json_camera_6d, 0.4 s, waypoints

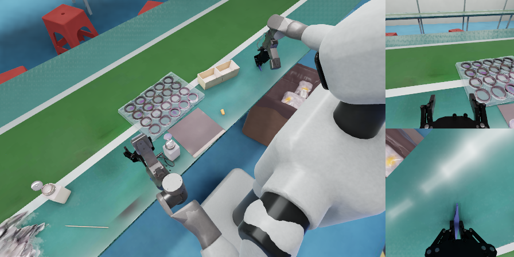R 385 -372 1191, -3 37 93, -99 12 -8, 9. L -213 57 767, -59 -49 64, 79 -53 32, 70. Camera 821, 0 -53 -85
{"right": {"position": [0.385, -0.372, 1.191], "rotation": [0.139, 0.921, -0.364, -0.990, 0.119, -0.078], "gripper": 0.009}, "left": {"position": [-0.213, 0.057, 0.767], "rotation": [-0.177, -0.691, -0.701, 0.786, -0.528, 0.321], "gripper": 0.070}}

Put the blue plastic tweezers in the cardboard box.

{"right": {"position": [0.348, -0.388, 1.138], "rotation": [-0.023, 0.927, -0.374, -1.000, -0.022, 0.009], "gripper": 0.000}, "left": {"position": [-0.213, 0.057, 0.767], "rotation": [-0.177, -0.691, -0.701, 0.786, -0.528, 0.321], "gripper": 0.070}}
